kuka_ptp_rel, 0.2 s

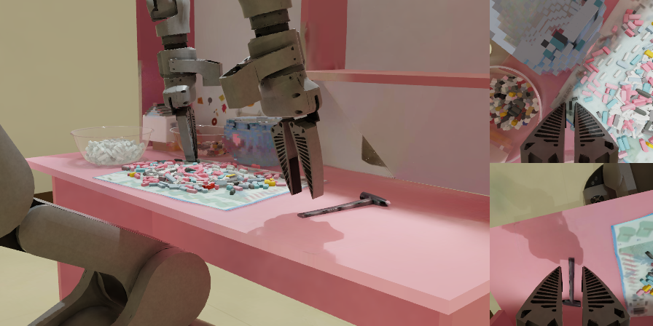R joints 52 -77 -163 -122 -39 27 56, 403 -374 48, 18 -14 -97, 19 98 -10, 44. L joints -14 24 120 -81 -106 59 5, 538 96 21, 10 -6 -99, -76 -65 -4, 18. Camera -276 -986 258, 66 73 -19, 74 -67 0

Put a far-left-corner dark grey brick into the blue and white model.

R: GRIP(45.7)
L: PTP_REL {A1 0.22, A2 -0.14, A3 0.03, A4 0.15, A5 0.04, A6 -0.12, A7 0.06}
L: GRIP(18.7)
